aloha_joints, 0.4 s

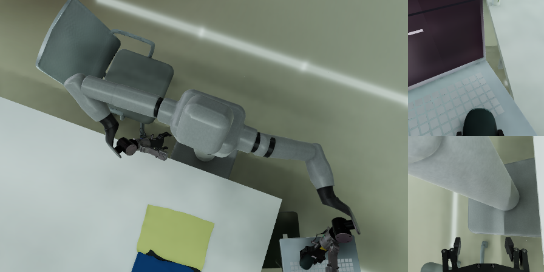R joints -40 94 -8 -130 37 22 50, 81 -194 62, -40 51 -76, 89 1 -46, 70. L joints 27 56 -50 -86 -22 50 -52, 371 636 179, 69 -2 -72, -2 -100 0, 57. Camera 198 63 1367, -16 -6 -99, -34 94 0
[0.465, 0.979, -0.873, -1.498, -0.385, 0.875, -0.902, 0.81, -0.692, 1.649, -0.136, -2.274, 0.643, 0.381, 0.865, 0.99]

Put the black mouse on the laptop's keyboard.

[0.459, 0.970, -0.860, -1.491, -0.384, 0.864, -0.894, 0.23, -0.692, 1.649, -0.136, -2.274, 0.643, 0.381, 0.865, 1.00]
